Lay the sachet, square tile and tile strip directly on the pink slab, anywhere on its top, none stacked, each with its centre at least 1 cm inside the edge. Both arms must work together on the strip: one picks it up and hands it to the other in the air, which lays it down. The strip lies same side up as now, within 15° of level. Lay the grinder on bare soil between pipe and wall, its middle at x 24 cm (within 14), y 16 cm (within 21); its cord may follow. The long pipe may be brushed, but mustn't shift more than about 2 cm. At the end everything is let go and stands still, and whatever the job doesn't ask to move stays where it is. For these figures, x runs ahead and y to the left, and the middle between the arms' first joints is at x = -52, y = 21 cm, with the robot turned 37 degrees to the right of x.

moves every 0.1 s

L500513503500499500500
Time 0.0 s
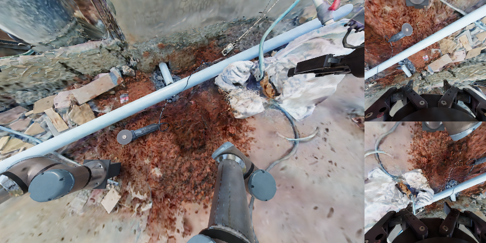C575 R599570307498589546400498501088 L355564306501586551400499503088

L500526507500498500500
L499549513500496499500
L499568518500494499500
L499584522500493499500
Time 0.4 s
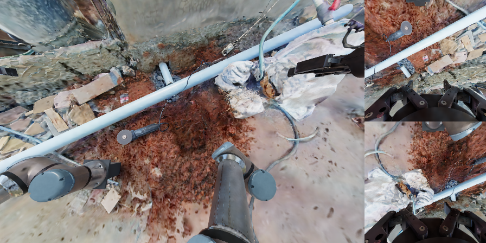C575 R599570307498589546400498501088 L355574309500586551400500500088

L498594525500492499500
L498599526500491499500
L498602526500491499500
L498603526500491499500
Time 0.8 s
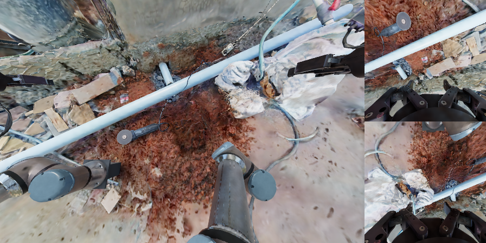C575 R599570307498589546400498501088 L354597315497586551400501493088

L498604526499491499500
L498604525499491499500
L498604525499491499500
L498604525500491499500
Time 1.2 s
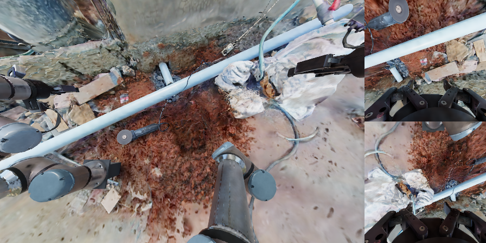C575 R599570307498589546400498501088 L354622322494587550401501486088

L497603525500491499500
L497595522500491499500
L497586520500492499500
L498569515500494499500
